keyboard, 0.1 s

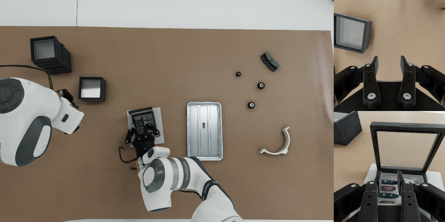R -89 859 88, -26 47 84, 96 0 29, 28. L -291 735 100, -1 100 3, 23 3 -97, 44. Camera 886, 3 99 15, 100 -3 0

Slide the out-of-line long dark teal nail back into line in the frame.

R> z13 L> x1
